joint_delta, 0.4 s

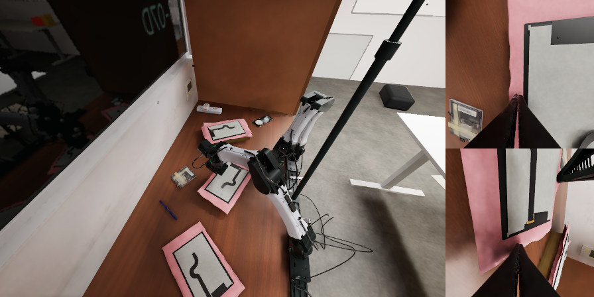R joints 49 79 17 5 38 -38, 242 -127 49, 75 -7 -66, 64 -23 74, 0. L joints -33 136 111 -51 12 78, 411 -59 53, 7 -31 -95, -91 36 -19, 0. Camera 257 492 835, 15 -67 -73, -98 -21 0

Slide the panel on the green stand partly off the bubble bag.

R500502500503501500500 L489414350544493484500
